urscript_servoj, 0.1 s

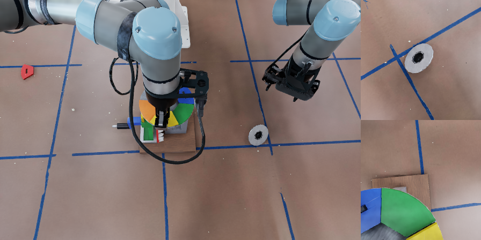R joints 43 -25 77 -104 118 -25, 583 -4 235, 1 1 -100, 99 -13 1, 47. L joints -53 -109 -110 -81 -123 -16, 492 376 178, -1 4 -100, -52 -85 -3, 88. Camera 863 -5 804, -43 7 -90, 7 100 4
servoj([0.7552, -0.4418, 1.3371, -1.8096, 2.0590, -0.4404]) # right
rq_move(117) # right
servoj([-0.9174, -1.8962, -1.9235, -1.4154, -2.1535, -0.2751]) # left
rq_move(0) # left

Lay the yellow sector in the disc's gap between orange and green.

servoj([0.7509, -0.4400, 1.3261, -1.8041, 2.0555, -0.4401]) # right
rq_move(231) # right
rq_move(1) # left
